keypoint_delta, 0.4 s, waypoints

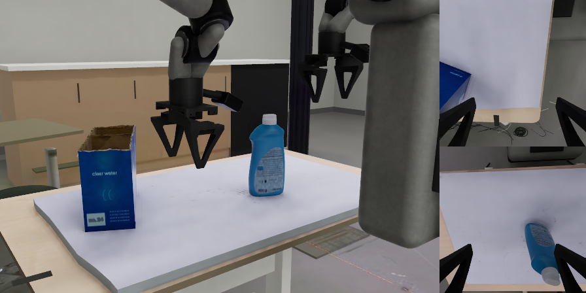R 243 99 949, 3 100 0, -83 3 -56, 89. L -59 179 726, -2 100 1, 59 2 -81, 89. Camera 345, 0 22 98, 100 0 0

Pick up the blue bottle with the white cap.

R503507532493510455477487484 L504501500
